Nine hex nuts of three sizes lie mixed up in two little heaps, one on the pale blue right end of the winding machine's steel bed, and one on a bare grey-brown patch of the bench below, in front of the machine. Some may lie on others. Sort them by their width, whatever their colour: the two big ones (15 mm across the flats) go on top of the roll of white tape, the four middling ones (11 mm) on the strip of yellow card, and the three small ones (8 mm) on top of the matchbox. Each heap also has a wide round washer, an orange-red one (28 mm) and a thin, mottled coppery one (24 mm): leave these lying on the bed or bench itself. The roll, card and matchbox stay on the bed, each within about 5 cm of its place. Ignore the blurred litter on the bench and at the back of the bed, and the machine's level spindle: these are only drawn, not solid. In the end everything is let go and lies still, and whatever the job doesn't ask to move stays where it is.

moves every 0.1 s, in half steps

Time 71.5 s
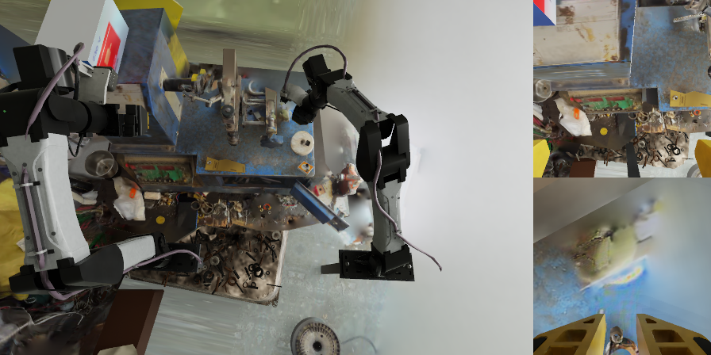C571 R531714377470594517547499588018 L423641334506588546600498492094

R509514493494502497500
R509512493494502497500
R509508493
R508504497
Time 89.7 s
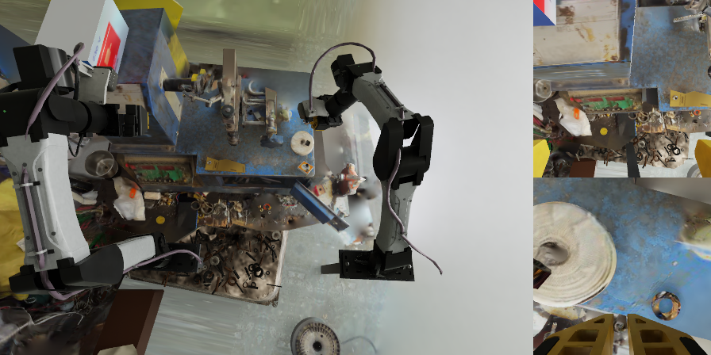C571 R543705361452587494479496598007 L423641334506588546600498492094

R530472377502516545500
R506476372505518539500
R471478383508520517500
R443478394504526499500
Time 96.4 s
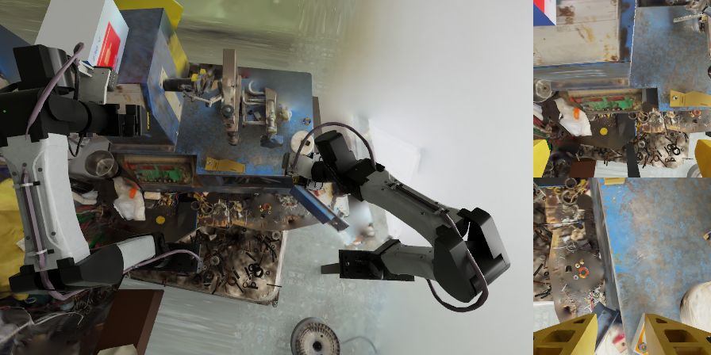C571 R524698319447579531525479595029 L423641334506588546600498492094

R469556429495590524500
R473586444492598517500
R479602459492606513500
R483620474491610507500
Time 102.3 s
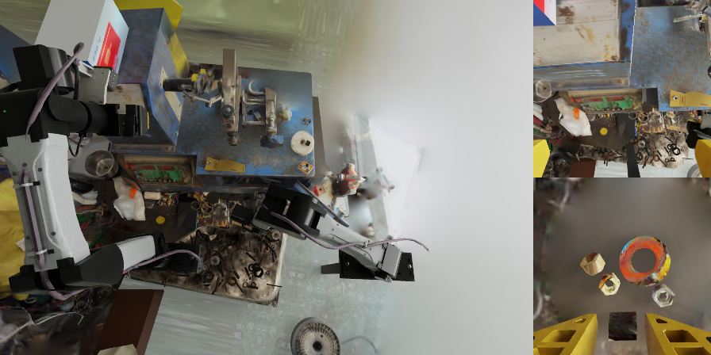C571 R501781306505594533600498491028 L423641334506588546600498492094

R498500500500498500495
R498500500500498500491
R498500500500498500491
R498500500500498500491
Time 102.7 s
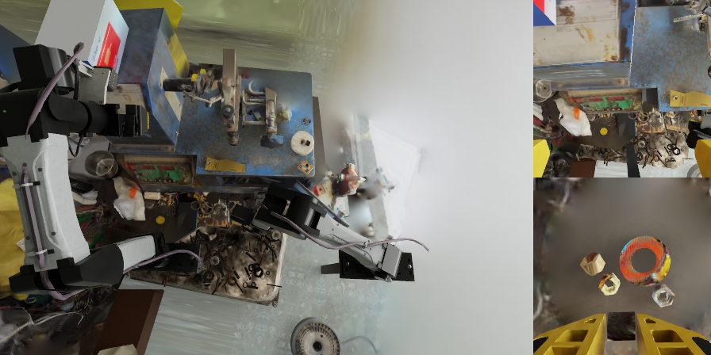C571 R501781306505594533600498491016 L423641334506588546600498492094

R498500500500498500494
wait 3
R500500500500500500507
hold
R494492503502500502500
R487486504
R481476508503500506500
R474464511503500508500
R481438508505500507500
R483410506509498507500
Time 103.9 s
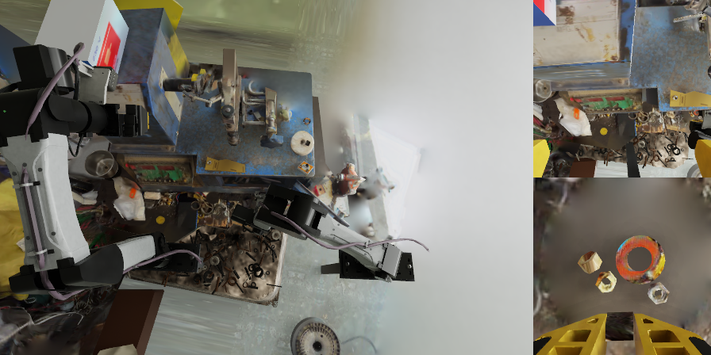C571 R502779306505594533600498492015 L423641334506588546600498492094

R494366501527492512500
R506338497542486516500
R527326495554482517500
R537324495558478516500
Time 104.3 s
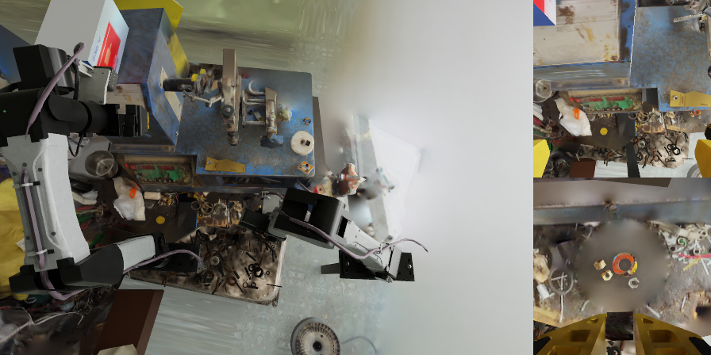C571 R507756305494586551600508498015 L423641334506588546600498492094

R551326511553476513500
R557328524545474510500
R555334543533470508500
R553340557523466507500
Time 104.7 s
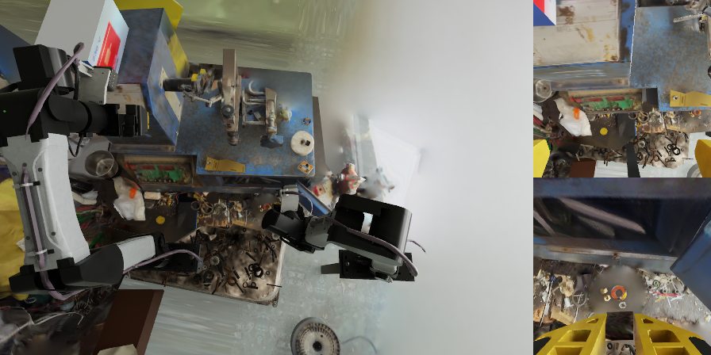C571 R517729308481572566598515512015 L423641334506588546600498492094

R553354573510458501500
R543364572500448498500
R532382581489434493500
R513384588483422492500
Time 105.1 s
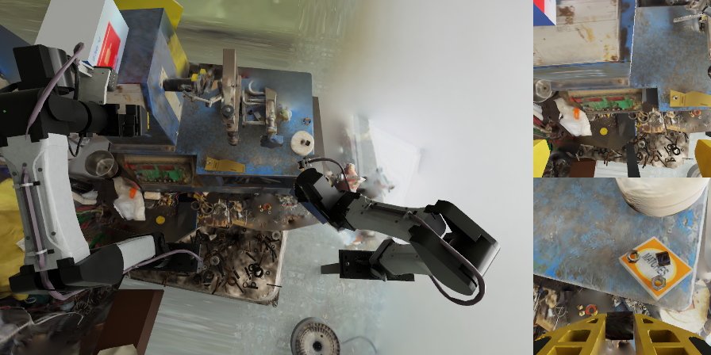C571 R533711323478578559597509524015 L423641334506588546600498492094

R484386609481412492500
R471388615483406492500
R465422613484408486500
R469450603484414480500
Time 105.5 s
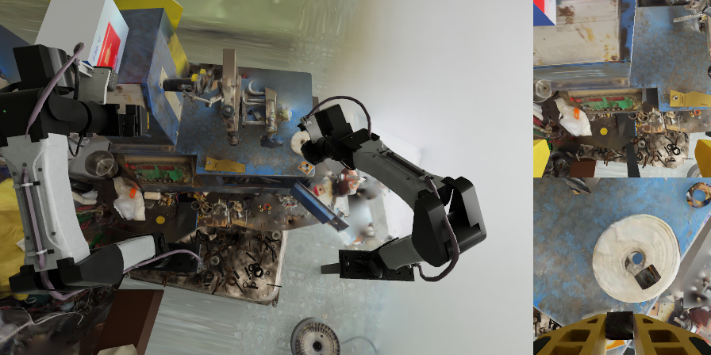C571 R536699342473590533584505554015 L423641334506588546600498492094

R469472587492426483500
R474484577500440486500
R479494554503456492500
R481502540502468496500
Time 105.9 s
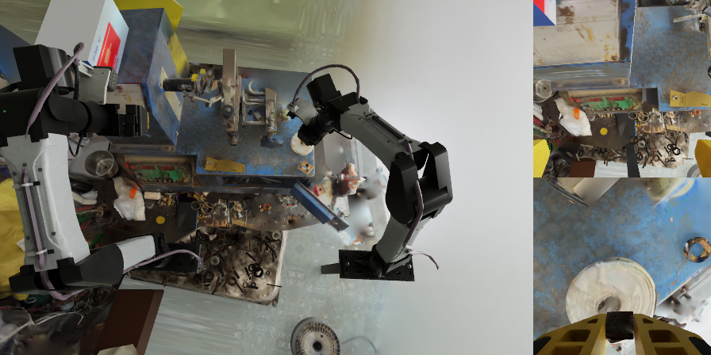C571 R535701353477595521566500575015 L423641334506588546600498492094

R485502524502480500500
R486500516502488502500
R488494513503492504500
R488490513503496506500
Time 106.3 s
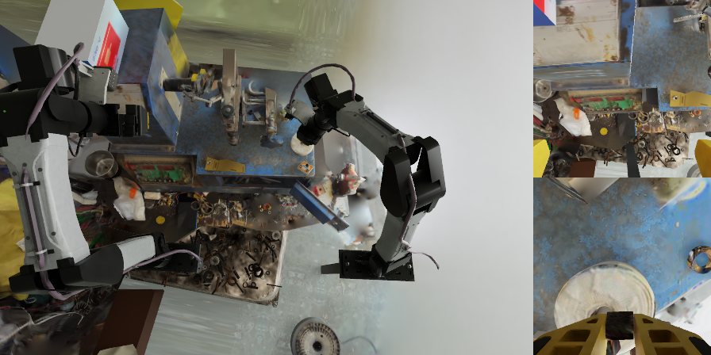C571 R534703354477596519561499579015 L423641334506588546600498492094

R488488513503498506500
R489488511503498506500
R489488511501498506500
R489488509501498506500
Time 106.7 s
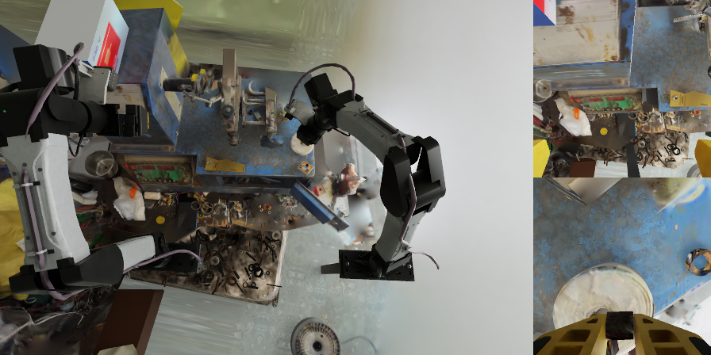C571 R534703354477595519561498579015 L423641334506588546600498492094

R489488509501498506500
R489486509501500506500
R491488505501500506500
R494494501
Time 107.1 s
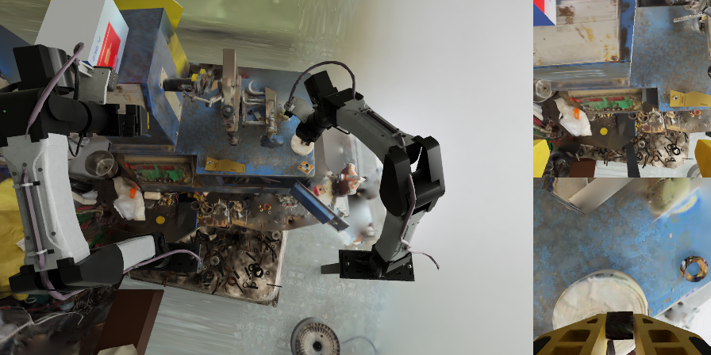C571 R533702356476595520561498579015 L423641334506588546600498492094

R496498498
R496498498
hold
hold
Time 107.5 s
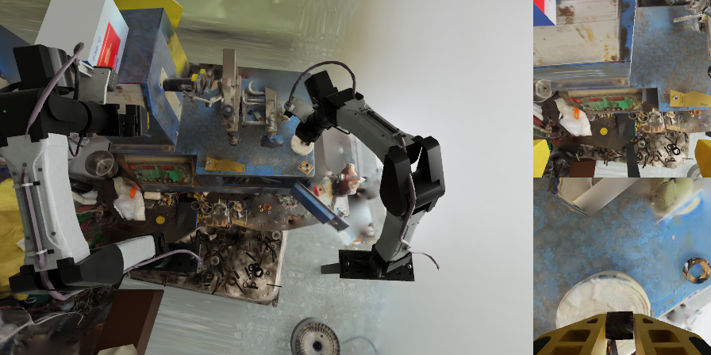C571 R533702356475595520561500580015 L423641334506588546600498492094

hold
R500506500498500500500
R500512500
R500518500496500498500
R500522500
R500520500496500498500
R500516500
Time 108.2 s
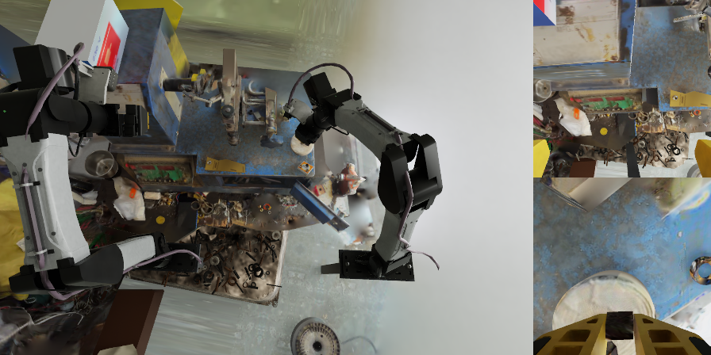C571 R533704355475595518561501580015 L423641334506588546600498492094

R500510502
R500508502
R500508502
R500508502
R500508502
R500508502
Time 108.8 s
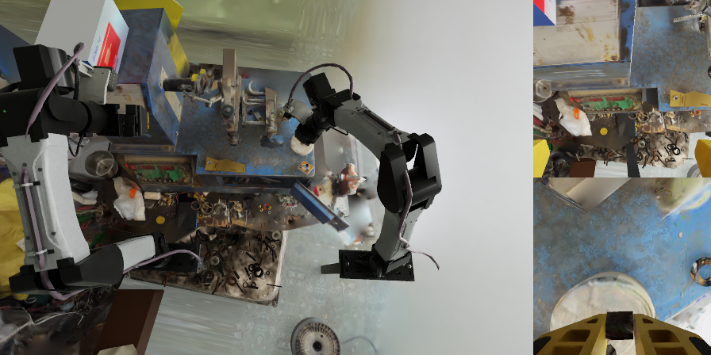C571 R533705355475595518561501580015 L423641334506588546600498492094

R500506500
R500504498
hold
hold
R502502498498500500514
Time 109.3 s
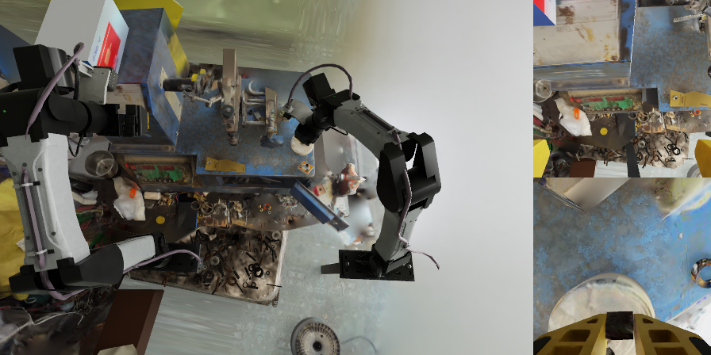C571 R533705356475595518561501580017 L423641334506588546600498492094

R502502498498500500508
hold
hold
hold
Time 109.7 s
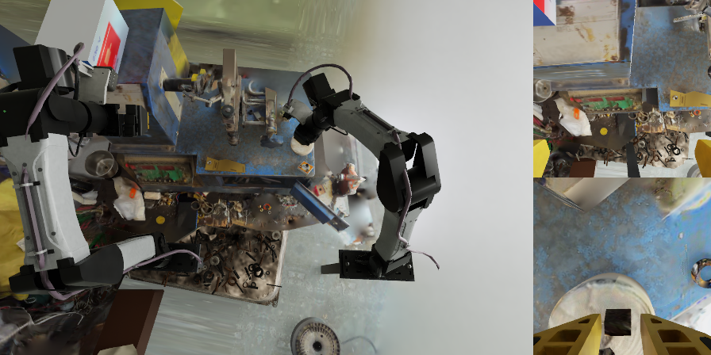C571 R533706356475595517561501580023 L423641334506588546600498492094

hold
hold
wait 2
R500490502502500500500
R500482502504500501500
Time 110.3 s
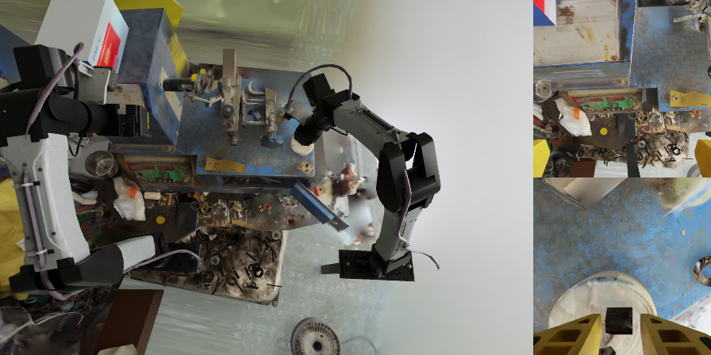C571 R533706355476596517561502580023 L423641334506588546600498492094

R499474504506500503500
R499464504508500503500
R499452504512500504500
R497440506513500506500
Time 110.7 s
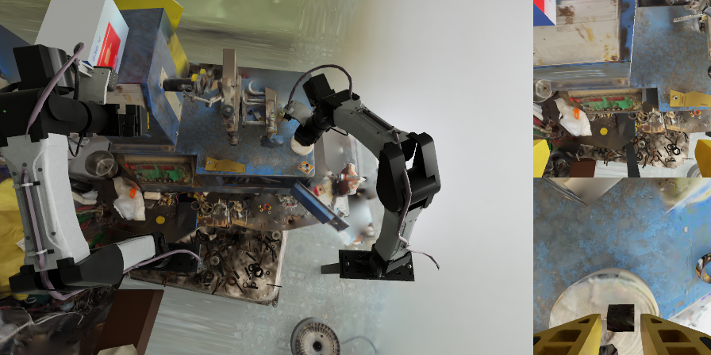C571 R533706355476596516561502579023 L423641334506588546600498492094

R497422496517500510500
R496410483521500513500
R495414445527504524500
R491432410528506532500
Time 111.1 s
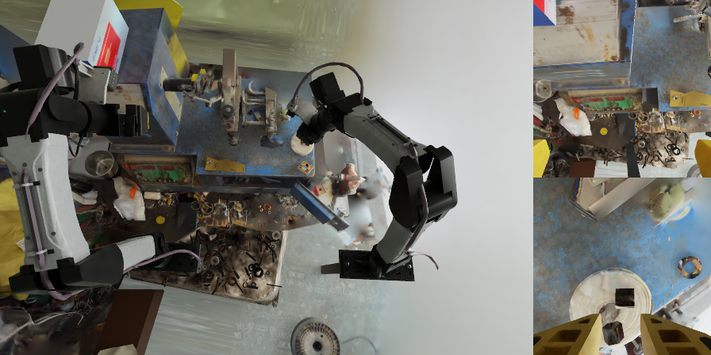C571 R534696352469591528561497579023 L423641334506588546600498492094

R484464373528506536500
R476488358528508536500
R461530346522508529500
R459562350519512525500
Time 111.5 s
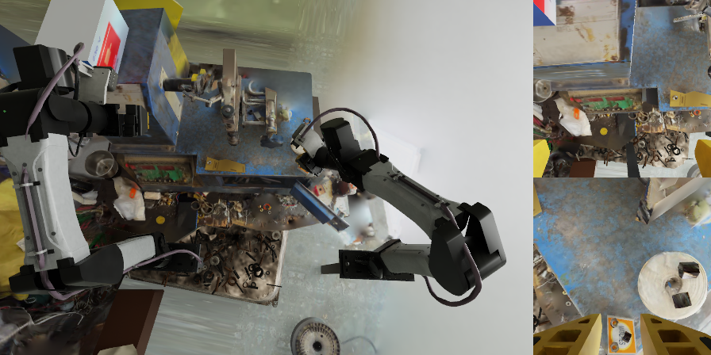C571 R528695331452575545562492578023 L423641334506588546600498492094

R462598368515516512500
R472620386510522503500
R477634410505526493500
R485648426500530486500
